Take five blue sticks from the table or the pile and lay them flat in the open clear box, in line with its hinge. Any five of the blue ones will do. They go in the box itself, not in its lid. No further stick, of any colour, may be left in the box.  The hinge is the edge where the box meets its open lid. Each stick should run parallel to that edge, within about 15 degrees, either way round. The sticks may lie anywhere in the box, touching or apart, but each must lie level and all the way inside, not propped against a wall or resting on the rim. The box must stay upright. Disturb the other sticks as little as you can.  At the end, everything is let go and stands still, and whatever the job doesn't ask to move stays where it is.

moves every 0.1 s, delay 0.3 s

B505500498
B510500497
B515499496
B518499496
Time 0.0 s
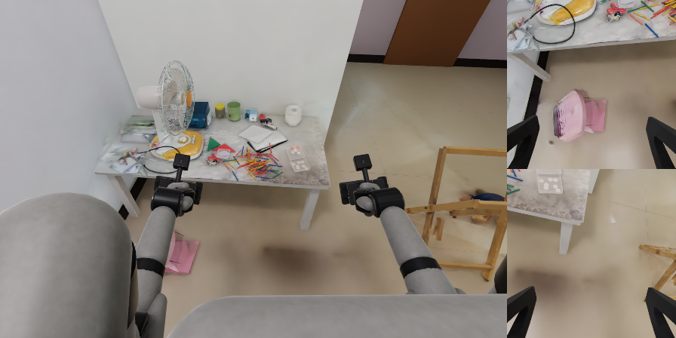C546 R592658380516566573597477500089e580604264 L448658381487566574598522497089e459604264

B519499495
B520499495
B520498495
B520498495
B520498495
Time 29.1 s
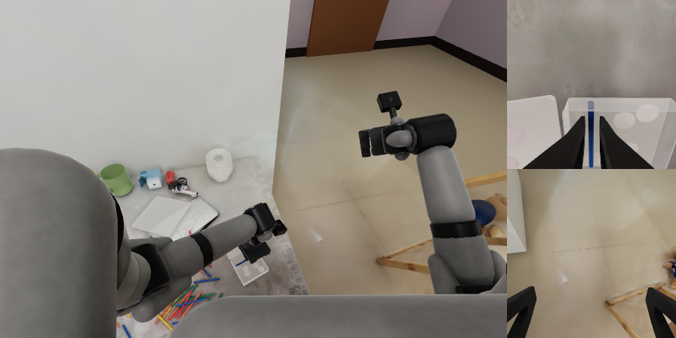C545 R588608386515566573597477501089e584597275 L501685338500600501551501414012e459590286

L480475496499504500508
L471483495499506500508
L462494494499507501506
L462500493500508500500
L463502493500509500500
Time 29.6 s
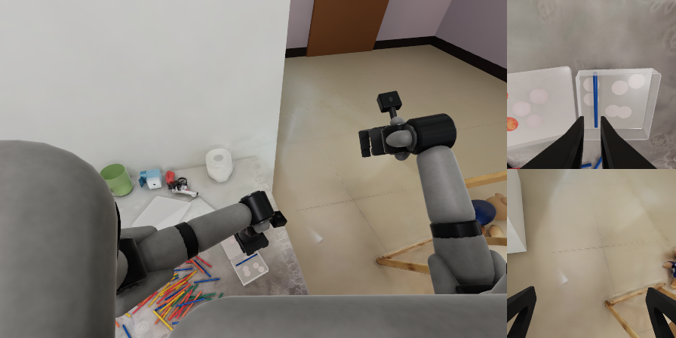C545 R588608386515566573597477501089e584597275 L496672338500600501547501412018e449584286

L463503492499509500500
L464503493500508500500
L464502495500508500500
L463502494500509500500
L463502494500509500500
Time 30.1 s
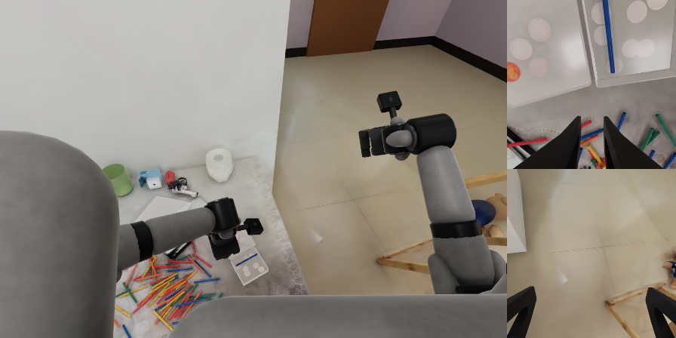C545 R588608386515566573597477501089e584597275 L480673334500600500535500406019e436575283

L462502494500509500500
L466502493500508500500
L476502495500505501500
L481504496500504501500
L484506497500505500500
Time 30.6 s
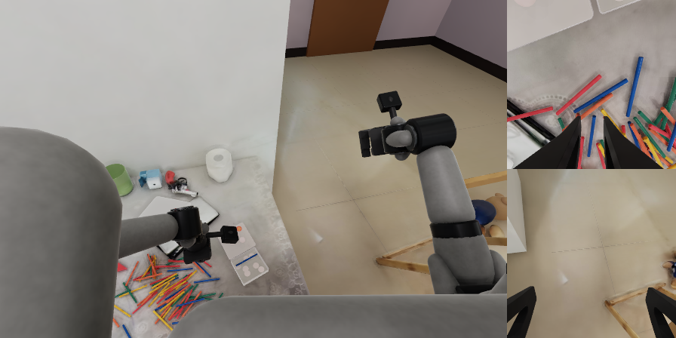C545 R588608386515566573597477501089e584597275 L464673332501600501520501402019e427567279

L482506496499504500500
L481506494499503501500
L487505496
L492506497
L494508498
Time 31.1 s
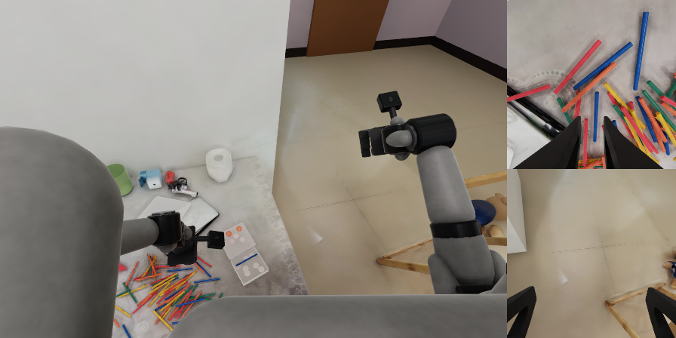C545 R588608386515566573597477501089e584597275 L456675331501600501513501401019e424564277

L495510498500501500500
L496510498
L497509499
L500506501
L502504502
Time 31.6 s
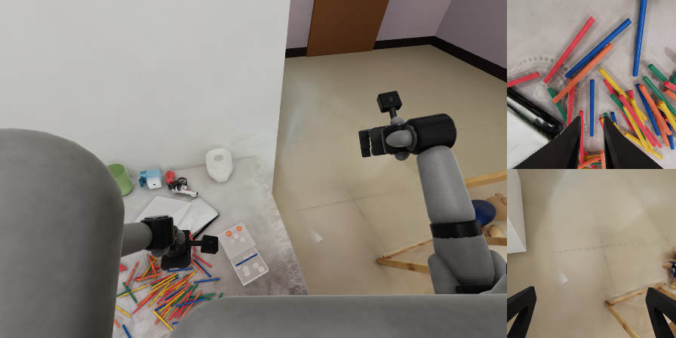C545 R588608386515566573597477501089e584597275 L451678328499600500511500401019e424564276

L503502503
L502502503
L501501503
L501501502
L501501501
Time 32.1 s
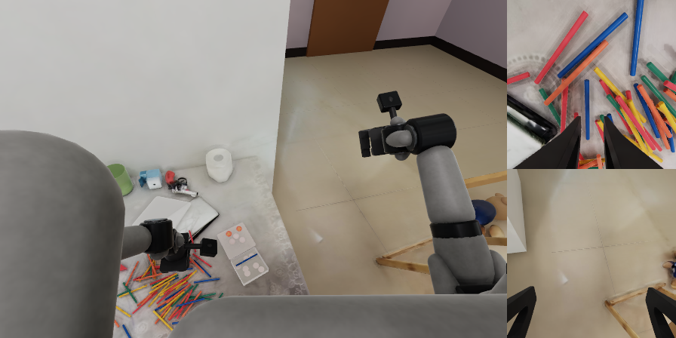C545 R588608386515566573597477501089e584597275 L451679328500600499511499401019e424565276

hold
hold
L501508502
L502515504
L503519502
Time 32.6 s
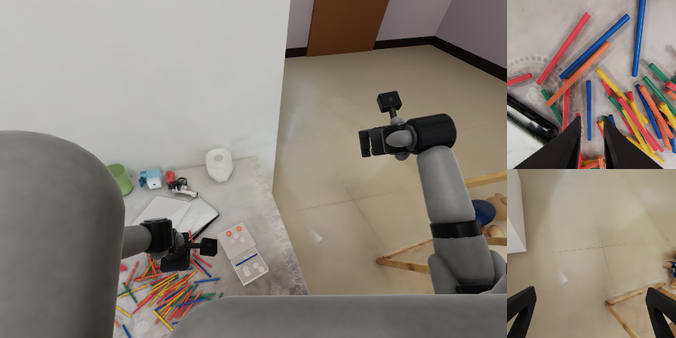C545 R588608386515566573597477501089e584597275 L451679328500600500511500401019e424565276

L504518499
L502513499
L501508500
L500504501500501500495
L500502501500501500495
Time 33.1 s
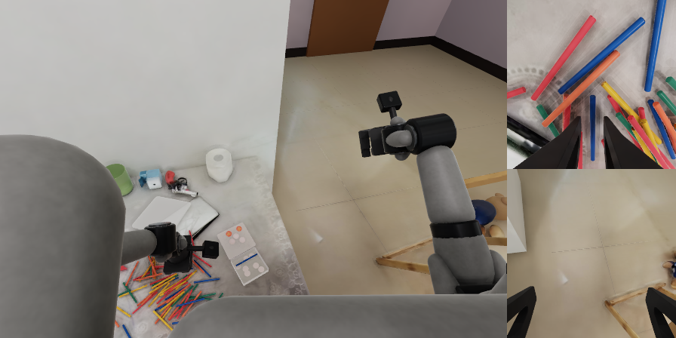C545 R588608386515566573597477501089e584597275 L452686329500600499511499401019e427570277

L500502500500500500492
L500501500500500500494
L500501501500500500495
L500501501501500500495
L500501501501500500495
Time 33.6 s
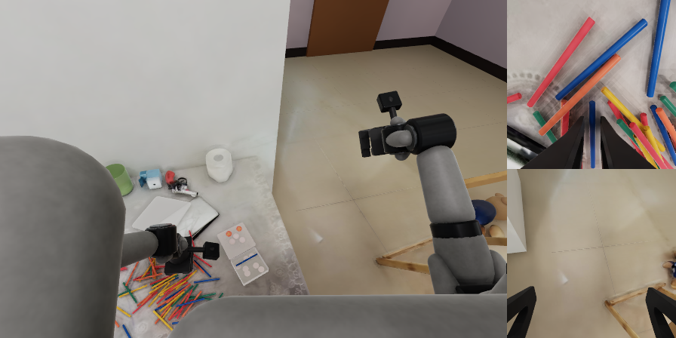C545 R588608386515566573597477501089e584597275 L452687329500600499510499401012e428571277

L499500501501500500495
hold
hold
hold
L500491500500500500506
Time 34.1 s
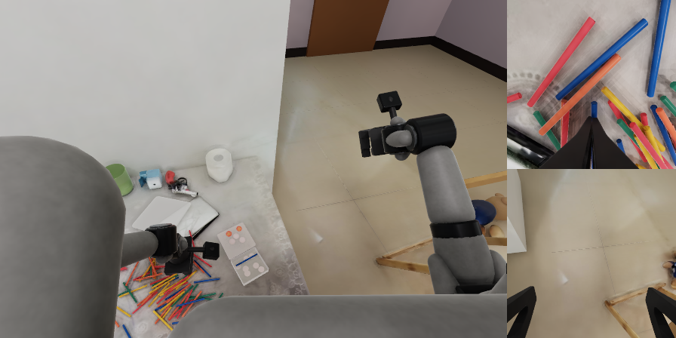C545 R588608386515566573597477501089e584597275 L452687329500600499510499401000e427570277

L501483500
L501472501
L500468498500498501500
L512472499500495500500
L521478500500493499500
L531489500499492497500
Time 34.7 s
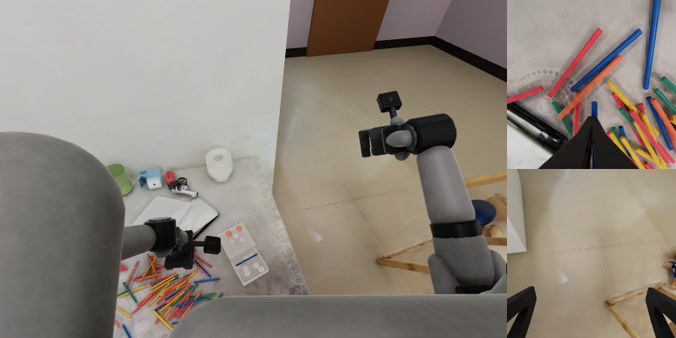C545 R588608386515566573597477501089e584597275 L454679331501600502510502400000e425567277

L536497501499492497500
L540500503501492497500
L544500503501492496500
L542501502500491496500
L541501502500491496500
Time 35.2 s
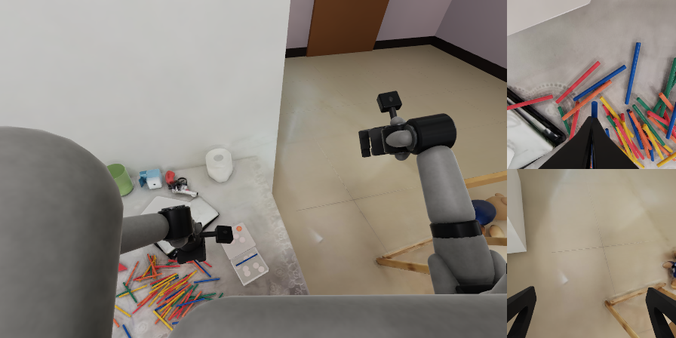C545 R588608386515566573597477501089e584597275 L464671331502600501522501402000e426566278

L542501502500492496500
L543501501500492496500
L542501502500491496500
L537502501500492497500
L525502499500495498500
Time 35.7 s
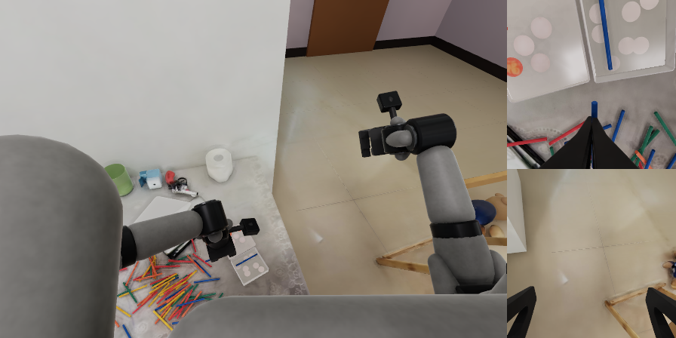C545 R588608386515566573597477501089e584597275 L485671334508600505537501407000e434576280

L518505498499496499500
L516506499499495499500
L517506499499495499500
L516505498499496498500
L509505498499497499500
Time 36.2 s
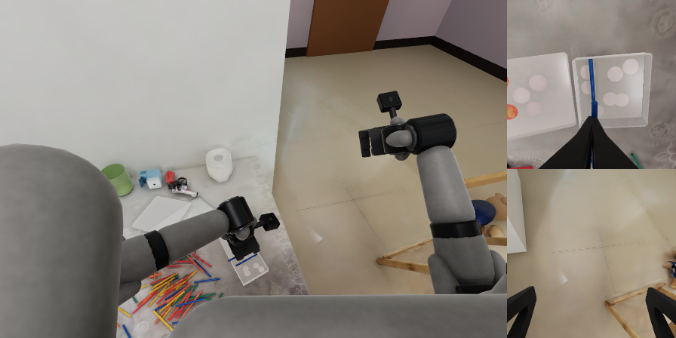C545 R588608386515566573597477501089e584597275 L498671336511599507546501411000e442584281

L504507498
L503508497
L502509499
L503509499
L503509500500499500500
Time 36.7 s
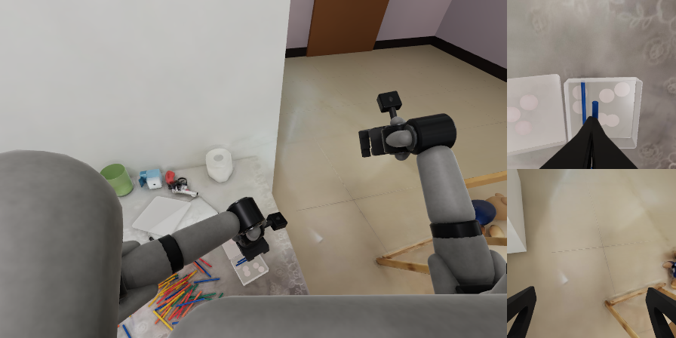C545 R588608386515566573597477501089e584597275 L503673336512599507549500413000e447588281

L502507501
L501504501
L501502501
hold
hold
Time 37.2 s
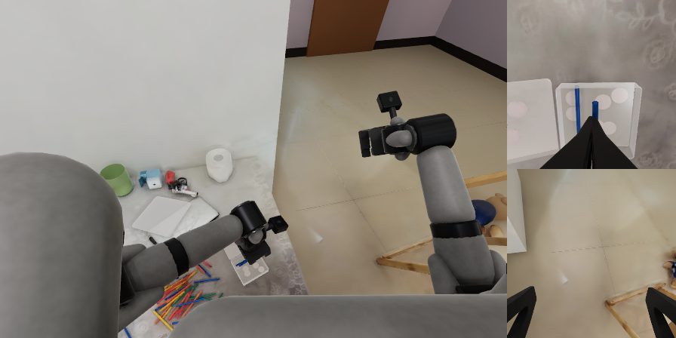C545 R588608386515566573597477501089e584597275 L504676335512599506550499413000e449589281

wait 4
L499506502
L498511503
L498512502
L500511499
L499509497
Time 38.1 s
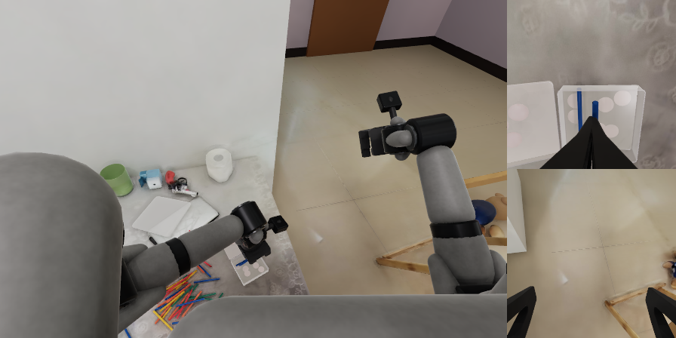C545 R588608386515566573597477501089e584597275 L503677336512599507550500414000e449589281

L497508496499500501500
L496506497
L498507498498500503500
L501507498497500504500
L503505499497500503500
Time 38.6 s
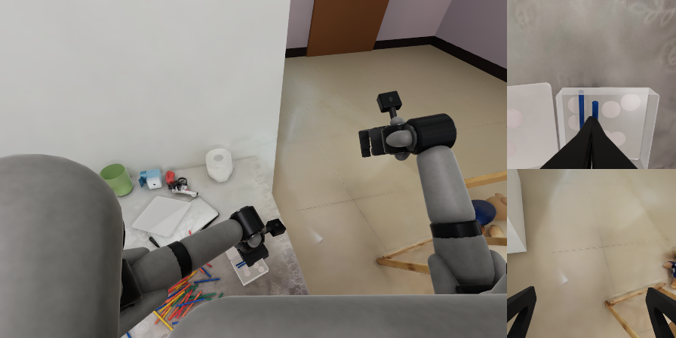C545 R588608386515566573597477501089e584597275 L502682336511599507550500414000e451590281

L502503500497500504500
L501505498496500505500
L502505497496501505500
L502503497497501504500
L501502498498501502514
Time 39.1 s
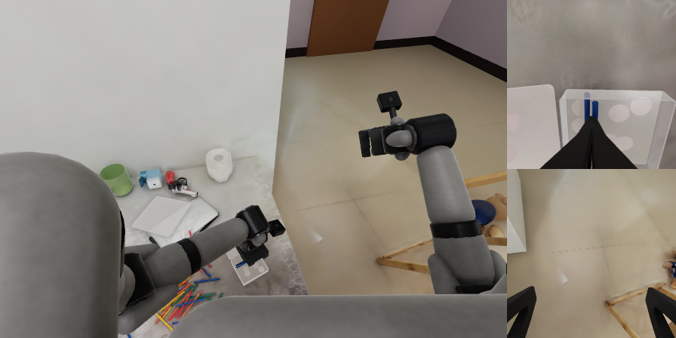C545 R588608386515566573597477501089e584597275 L501685337504600504552501415000e455590283

L500501497498501501511
L500501497499501500507
L501501498
L501501498
L500501498
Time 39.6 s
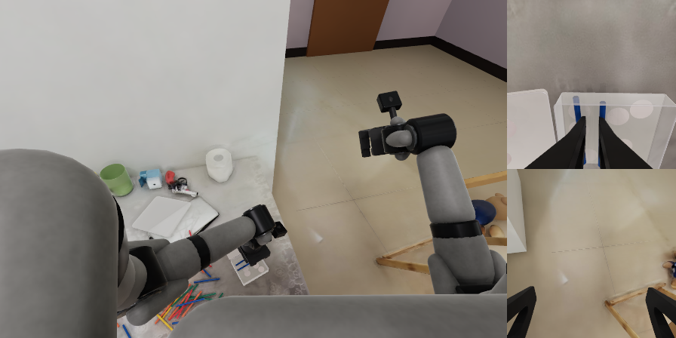C545 R588608386515566573597477501089e584597275 L501685337500600502551501414011e458590285

L500501498
hold
hold
hold
hold
hold
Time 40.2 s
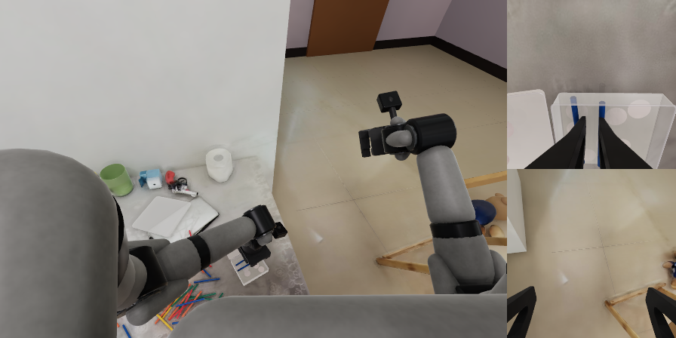C545 R588608386515566573597477501089e584597275 L502685336501600501551501414011e457590285

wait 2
L500501500501500497500
L500501500503500494500
L499502500504499493500
L497505497503498493500
L497504499504499493500
L498505499505499492500
L498506497504499492500
L497507495504499493500
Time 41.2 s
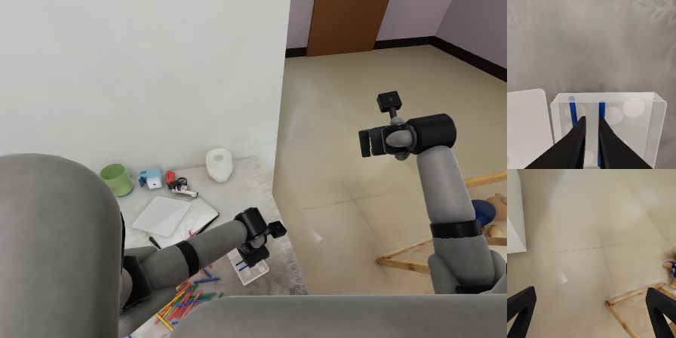C545 R588608386515566573597477501089e584597275 L503684337510599506550500413011e453591281

L497509494502499496500
L496510493
L496510493
L496510493
L496510493
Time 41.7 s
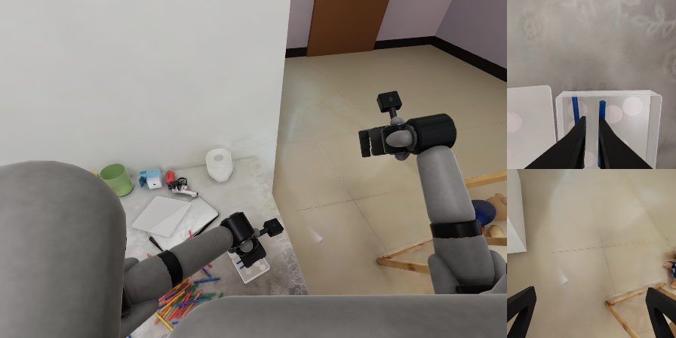C545 R588608386515566573597477501089e584597275 L503683338521597513550501413011e447592277

L496510493
L496510493
L496510493
L496510493
L496510493
L495510493
L496509494
L495510494
L495510493499499499500
L496510491500499497500
L496510490501499496500
L496510488501499497500
L496511489501499497500
L495511489500498497500
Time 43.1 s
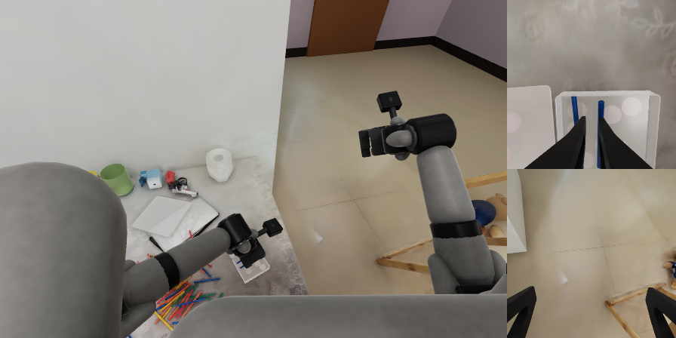C545 R588608386515566573597477501089e584597275 L503682338524596515550501413011e446592276

L495512488500498496500
L496512487500499497500
L495513486
L495514487
L496514487497499500500
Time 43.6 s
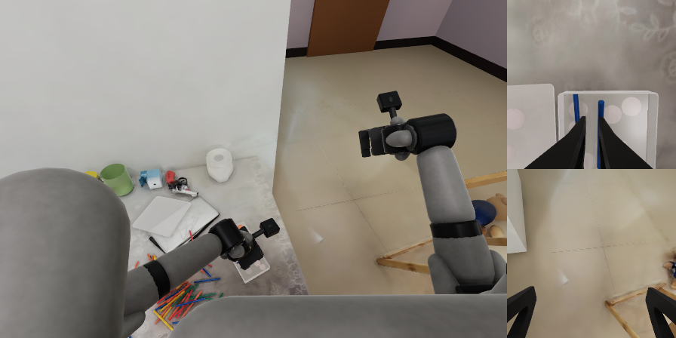C545 R588608386515566573597477501089e584597275 L503682338531593521550503413011e443592272

L497513487497499500500
L496513487497498500500
L496514487497498500500
L496514487496499500500
L496514486496499500500
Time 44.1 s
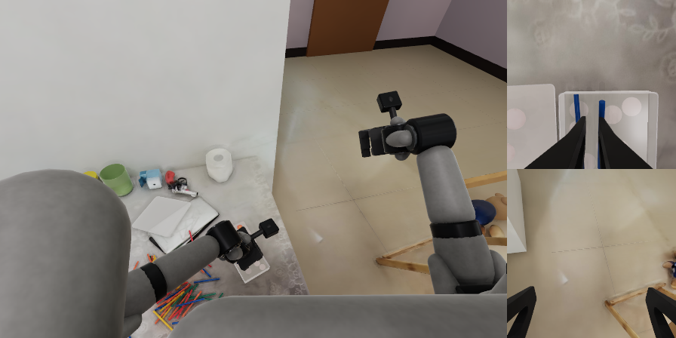C545 R588608386515566573597477501089e584597275 L503681338531593521550503413011e443592271

L496514487497499501500
L495513488497499501500
L495514487497499501500
L495514487497499501500
L495513488497499501500
L495516488497499501500
L495518488497499501500
L494521487497499501500
L492523485497499501500
L492523485497499501500
L492523485496499501500
L493517488496498502500
L494511491496498502500
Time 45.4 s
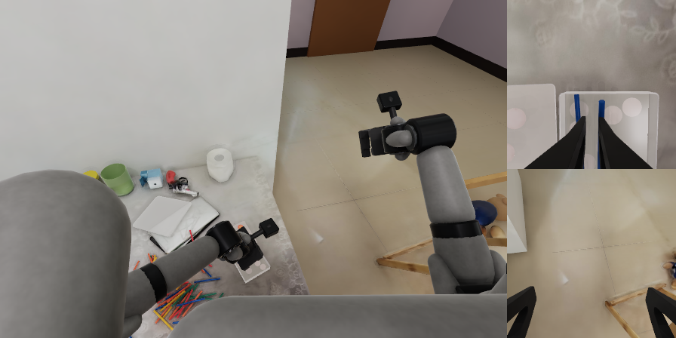C545 R588608386515566573597477501089e584597275 L503682338532592522550503414011e443592271

L496505494496498502500
L497499497496499502500 B502499495
L497500498497499501500
hold
L501501499
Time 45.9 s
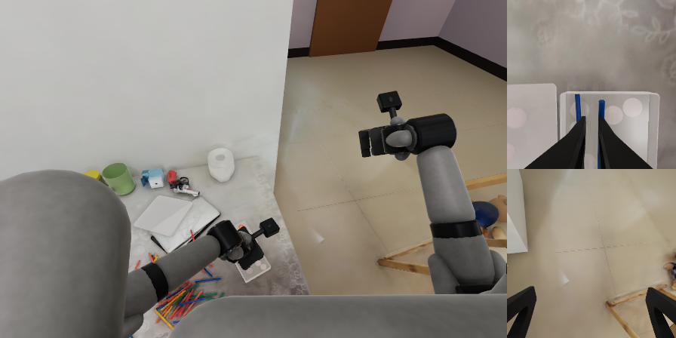C545 R588608386515566573597477500089e584597275 L504682338531593521551503414011e443592271

L501501499
L500502499
L500502499
hold
hold
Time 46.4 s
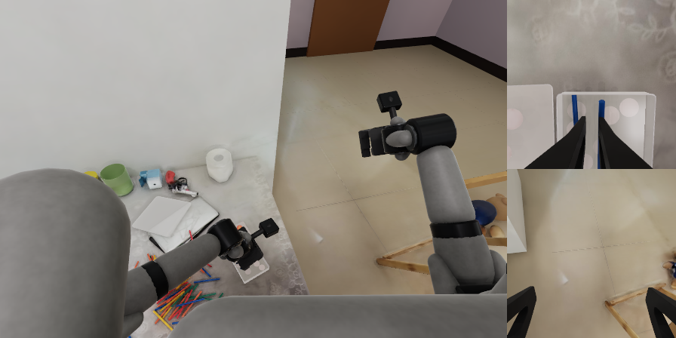C545 R588608386515566573597477501089e584597275 L503681338530593519551501414011e443592272

L499502500499498502510
L498502499497496505510
L499503497494492508517
L501503498493489510511
L501504498492488511516
L500503499492488511511
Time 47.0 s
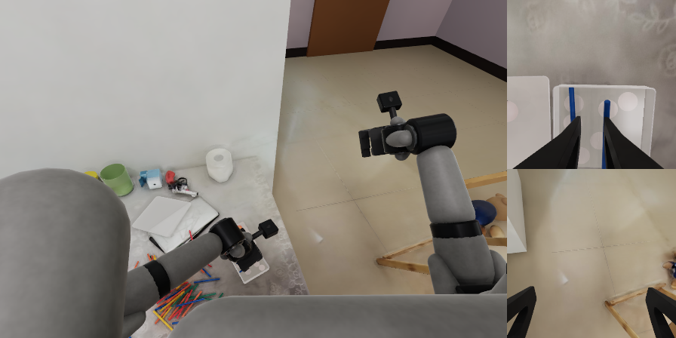C545 R588608386515566573597477501089e584597275 L502682336525595516554499416021e445593273

L501503498493491509517
L503502499495493506512
L502502500498496503507
L500501502
L499503500
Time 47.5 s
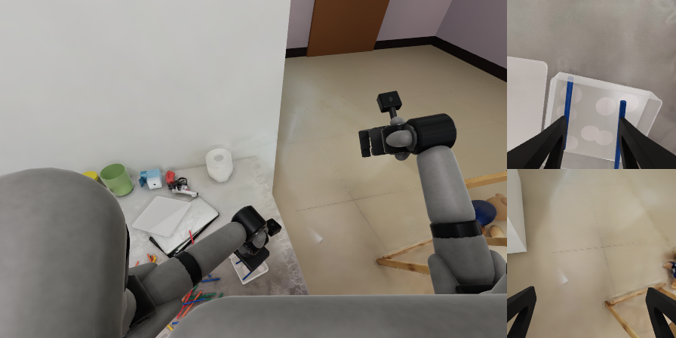C545 R588608386515566573597477501089e584597275 L501683334507600505568500426046e455596276

L499502500
L499502500
L499502501
L499502501
hold
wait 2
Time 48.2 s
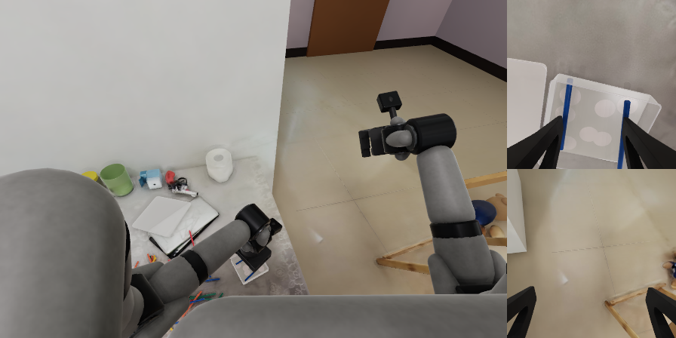C545 R588608386515566573597477501089e584597275 L502683334505600504569500428049e458597277

hold
L498501500
L497502500
L496502500500500500507
L496502500500500500507
L498501500500500500510
L498501499500500500506
L500501499500500500509
L499502498500500500506
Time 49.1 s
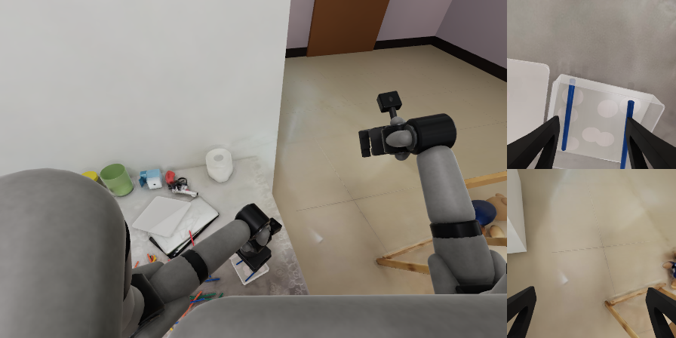C545 R588608386515566573597477501089e584597275 L501684334505600505570500428056e458597277

L500501499500500500508
L501501498500500500508
L500501498500500500507e497498503
L500501498500500500507e497498503
L498502500500501500506
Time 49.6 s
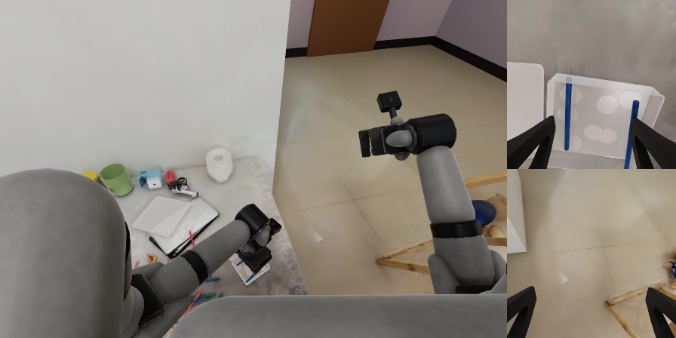C545 R588608386515566573597477501089e584597275 L501684334505600505570500428062e457597277

L499503500
L500502499
hold
hold
hold
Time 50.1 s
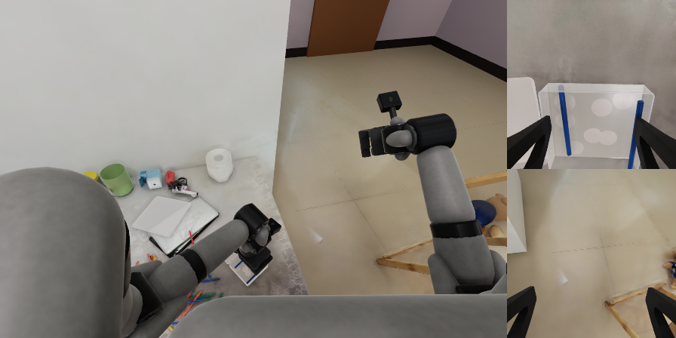C545 R588608386515566573597477501089e584597275 L501684334504600505570500429069e457596277

hold
hold
hold
hold
hold
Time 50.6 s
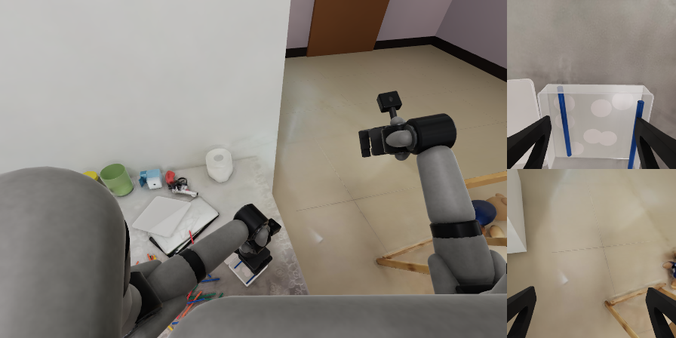C545 R588608386515566573597477501089e584597275 L501684334504600505570500429069e457596278

L501501500500504500500
L502501500500508500500
L501501501500512500500
L500500503501513501500
L498500504501511501500
L499500504501509501500
L499500503501505501500
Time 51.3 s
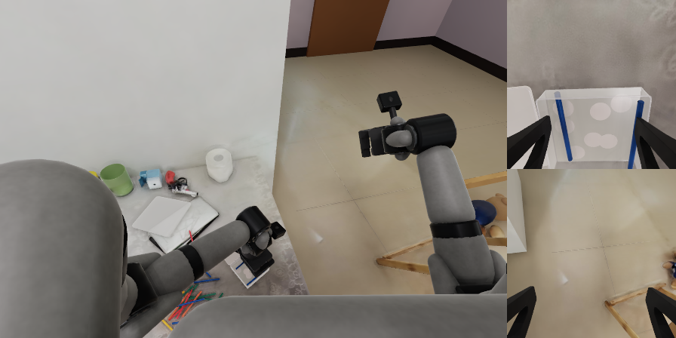C545 R588608386515566573597477501089e584597275 L503684333506600504558500419069e455593281

L499500502
L500501503500504500495
L501501505500507500495
L501500507501512500492
L502499508501515500492
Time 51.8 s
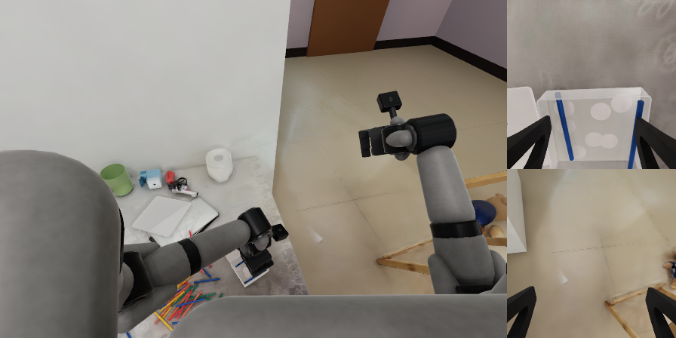C545 R588608386515566573597477501089e584597275 L503684333506600503551500414068e454589284

L501499508501518501492
L498499509501519501492
L500498507501519500492
L498499506501518500492
L496500504501515501492
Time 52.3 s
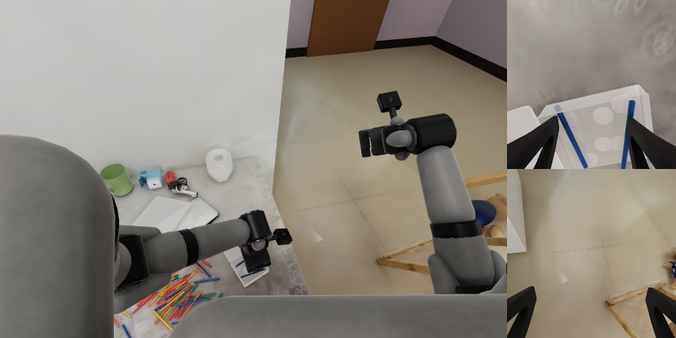C545 R588608386515566573597477501089e584597275 L504684334507600501525500403053e453583289

L496500503501512501492
L498500503501507501492
L498500502
L499501502
hold
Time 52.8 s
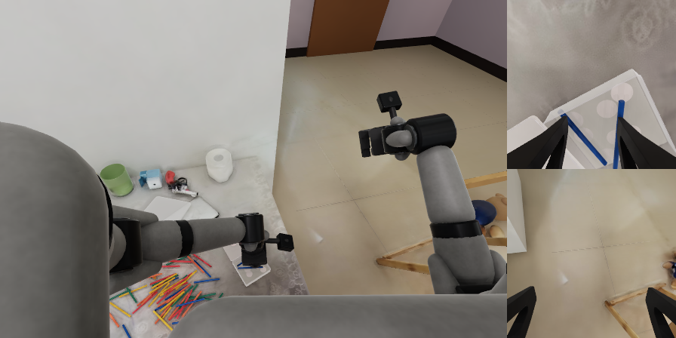C545 R588608386515566573597477501089e584597275 L504684336507600501502501400038e452578292

hold
hold
hold
hold
L502501499
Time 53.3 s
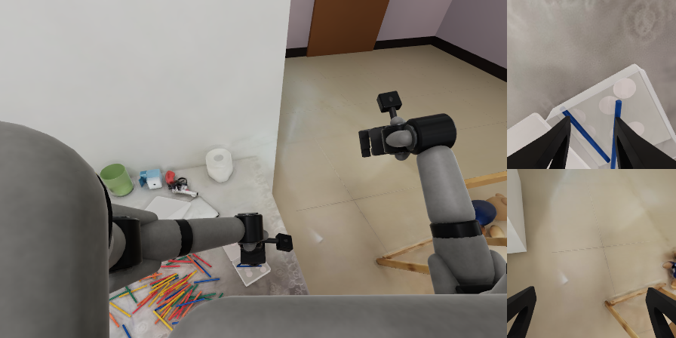C545 R588608386515566573597477501089e584597275 L503684336506600501502501400036e452578292

L503501497500499500500
L503500497
L503500496
L504501496500499499509
L504502497499499499509
L503503498500500500511
L502504499500500500507
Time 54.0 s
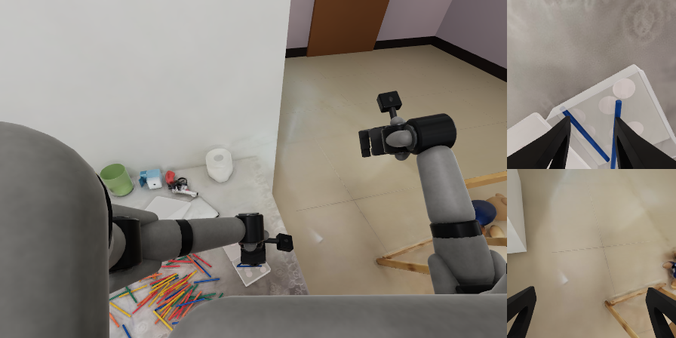C545 R588608386515566573597477501089e584597275 L504684336506600501502501400037e452578292

L502504498500499500508
L501505497500499500506
L501505497500499500510
L501504497500499500509
L501505497500500500509
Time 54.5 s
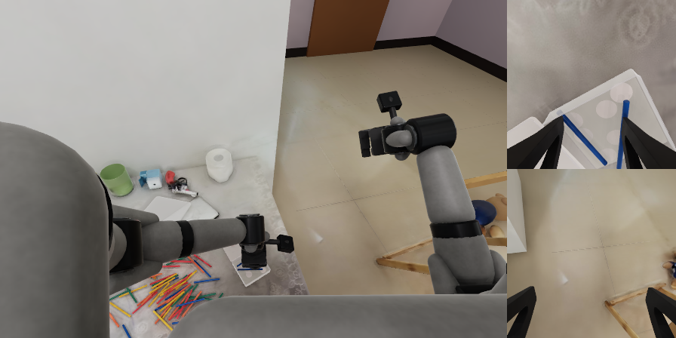C545 R588608386515566573597477501089e584597275 L504684335506600501502501400048e453578292

L501505497499499500508
L500504497499499500508
L500505496499499500508
L500504497500499500508
L499504497500499500508
L499505496499499500508
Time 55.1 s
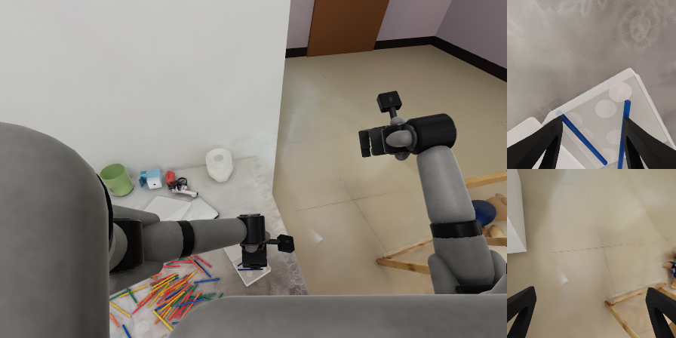C545 R588608386515566573597477501089e584597275 L504684335506600501502501400050e453578292

L500504496499499500508
L500504496499499500508
L500505496500499500508
L500505496500499500508
L500504496499499500508
L500504496499499500508
L500504496499499500508
L500504496500500500507
L500504496500500500508
L500501498499499500495
L501498499499499500495
L501497500500495499492
L501497501500491500492
L501498500500486497492
L501498501501483495492
L501498499502482492492
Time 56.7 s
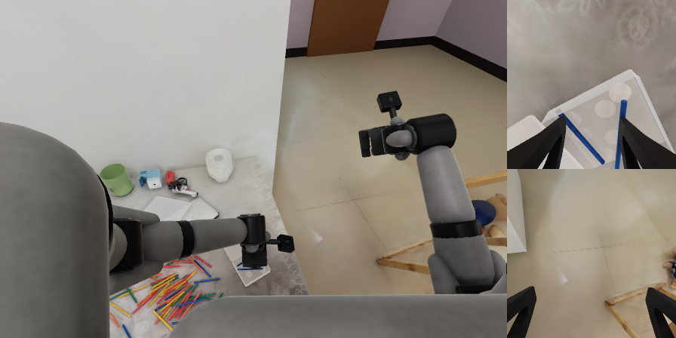C545 R588608386515566573597477501089e584597275 L504684335506600500507500400040e452579291

L498500498502481491492
L496501497502482491492
L496500496503483490492
L498500496504485490492
L498501497504488491492
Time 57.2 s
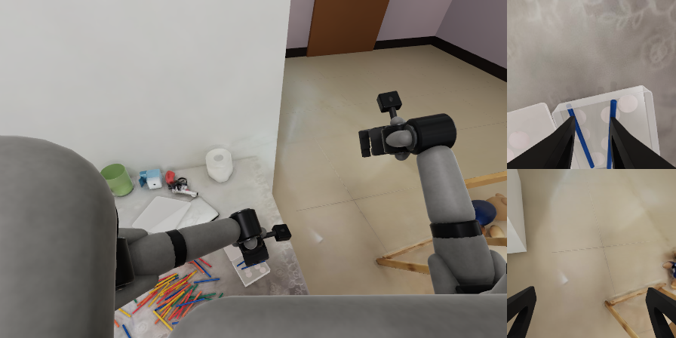C545 R588608386515566573597477501089e584597275 L505682336517598507533501406027e448584285

L499502497503491493492
L500502499503493494495
L499504499502496497500
L498505498
L497507497
